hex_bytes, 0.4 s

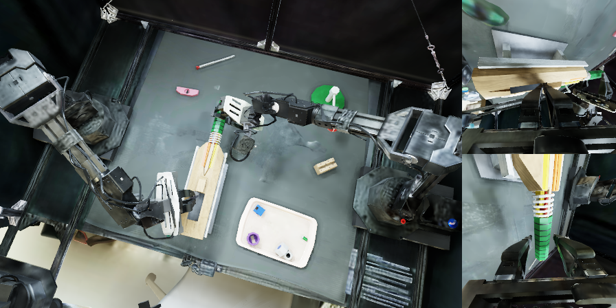R -33 818 324, -69 71 12, -70 -70 14, 45. L -94 799 93, 46 84 30, -11 -28 95, 0. Camera 936, 0 97 25, 100 0 0

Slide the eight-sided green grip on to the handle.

80480B7208008058084347F27BA7A07F48047F0FFF
